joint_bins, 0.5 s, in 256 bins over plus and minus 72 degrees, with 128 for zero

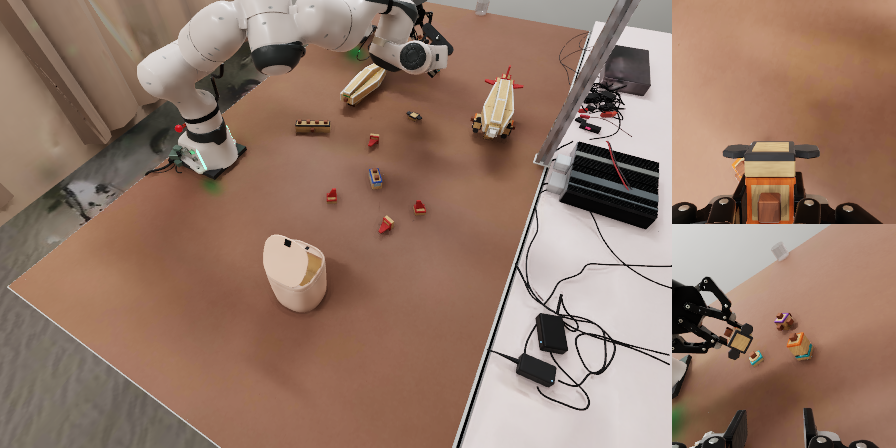R joints -4 56 58 -100 33 158 -69, 482 92 176, -16 86 -48, 87 -11 -48, 44. L joints -46 -9 26 -160 77 172 -24, 389 323 133, 44 -8 -89, -85 -37 -38, 32. Camera 861 -1146 848, -33 52 -78, 87 50 -3

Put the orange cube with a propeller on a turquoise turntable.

128 128 128 128 128 128 128 126 108 112 164 123 71 97 205 0
